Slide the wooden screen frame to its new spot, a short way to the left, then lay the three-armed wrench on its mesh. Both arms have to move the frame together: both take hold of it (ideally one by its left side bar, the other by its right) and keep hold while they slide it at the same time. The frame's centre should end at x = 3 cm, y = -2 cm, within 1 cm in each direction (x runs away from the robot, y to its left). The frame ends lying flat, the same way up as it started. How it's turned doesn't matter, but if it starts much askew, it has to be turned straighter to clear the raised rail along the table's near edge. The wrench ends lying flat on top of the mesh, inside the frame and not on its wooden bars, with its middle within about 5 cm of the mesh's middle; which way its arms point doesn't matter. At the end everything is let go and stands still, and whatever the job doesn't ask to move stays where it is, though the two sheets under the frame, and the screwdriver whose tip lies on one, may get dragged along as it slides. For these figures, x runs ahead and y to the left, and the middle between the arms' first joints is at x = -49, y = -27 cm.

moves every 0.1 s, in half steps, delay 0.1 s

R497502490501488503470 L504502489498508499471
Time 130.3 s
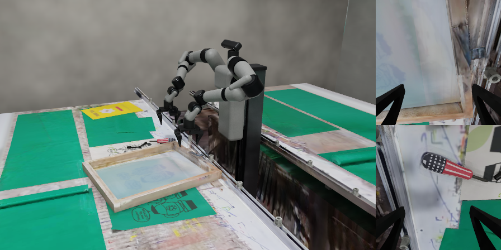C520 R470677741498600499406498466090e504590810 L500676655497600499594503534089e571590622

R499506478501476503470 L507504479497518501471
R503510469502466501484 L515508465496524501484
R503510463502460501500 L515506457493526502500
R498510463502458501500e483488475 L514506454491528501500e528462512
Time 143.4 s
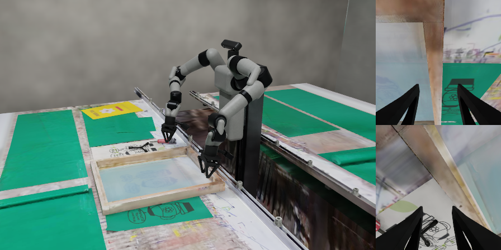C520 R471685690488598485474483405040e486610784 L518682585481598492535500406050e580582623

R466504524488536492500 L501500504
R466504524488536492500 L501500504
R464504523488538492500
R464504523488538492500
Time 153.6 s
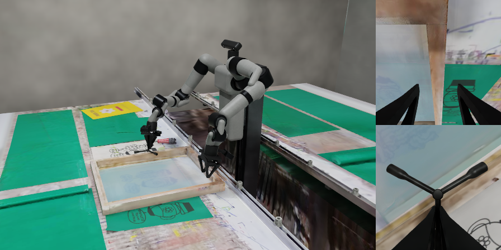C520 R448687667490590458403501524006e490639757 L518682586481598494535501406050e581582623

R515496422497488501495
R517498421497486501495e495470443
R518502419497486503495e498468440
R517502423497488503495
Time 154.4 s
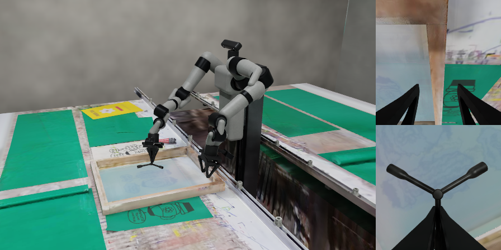C520 R454694640496590457400501510006e492631733 L518682586481598494535501406050e581582623

R522522427497492503495
R519508447496494501495
R515506463
R507518475
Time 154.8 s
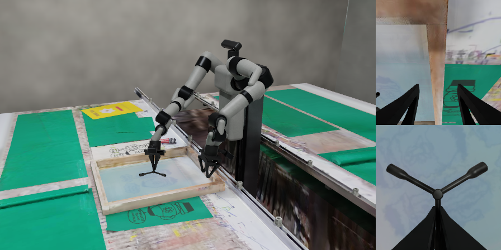C520 R457699630497590456400500506006e496626722 L518682586481598494535501406050e581582623

R506520483
R510512484
R509504486
R505502491
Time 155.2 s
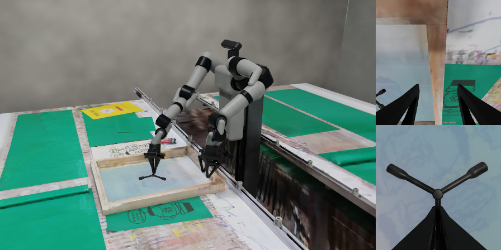C520 R457702628497590456400499506006e498624717 L518682586481598494535501406050e581582623

R505500493498498499529
R504500495498498499529
R504500495498498499522
R503500497
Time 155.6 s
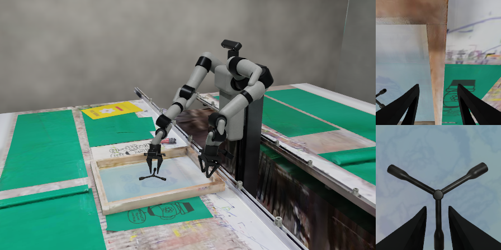C520 R457702628497590456400499506032e499624717 L518682586481598494535501406050e581582623

R503500497
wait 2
R505478504
R507458511
R502440535
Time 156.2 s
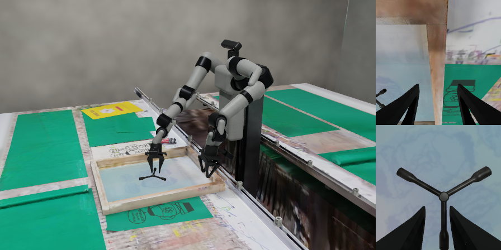C520 R460700627500589454400502504033e497625720 L518682586481598494535501406050e581582623

R494428553502504505500
R500432566504504506500
R504442572504502506500
R504456565502502505500
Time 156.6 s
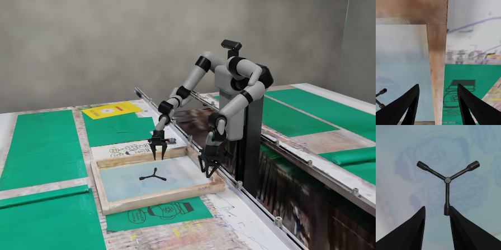C520 R463685635500589454400502504033e492629732 L518682586481598494535501406050e581582623

R501466556
R495484532
R491498514
R491504507
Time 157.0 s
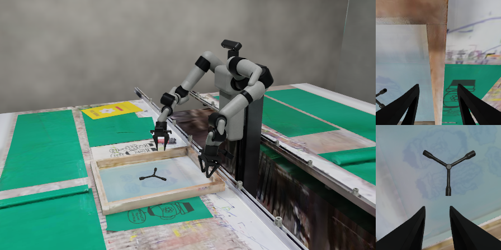C520 R465678643498589454400500504033e489631741 L518682586481598494535501406050e581582623

R492502506
R490502505
R492502506
R492502504
R492502506
R492500506
R492502506
R492502504
R492500504
R492500504
R492502504
R492502504
R492500504
R492500504
R492500504
R492500504
R492500504
R494502504
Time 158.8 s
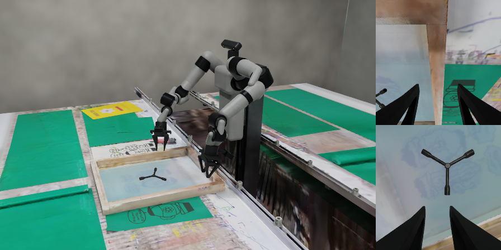C520 R464678643498589454400499504033e489631741 L518682586481598494535501406050e581582623

R497502503
R497502503
hold
hold
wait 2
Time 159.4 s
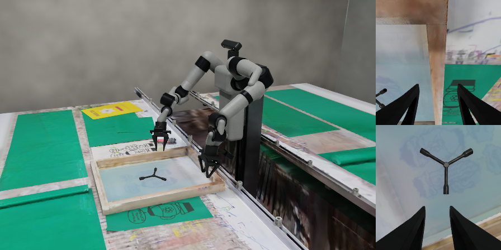C520 R464679644497589455400499505033e489631741 L518682586481598494535501406050e581582623

hold
hold
hold
hold
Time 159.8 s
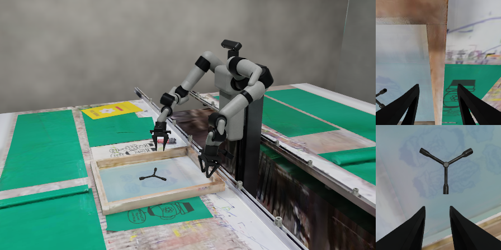C520 R464679644497589455400499505033e489631741 L518682586481598494535501406050e581582623

hold
hold
hold
hold
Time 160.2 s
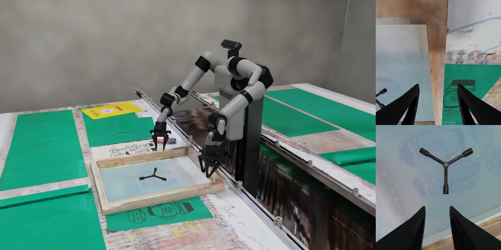C520 R464679644497589455400499505033e489631741 L518682586481598494535501406050e581582623

hold
hold
hold
hold
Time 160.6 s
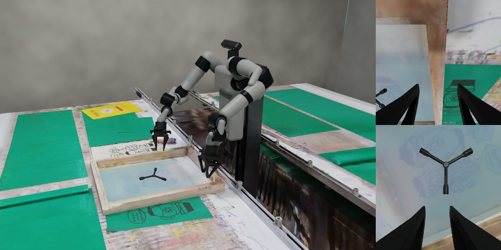C520 R464679644497589455400499505033e489631741 L518682586481598494535501406050e581582623

done
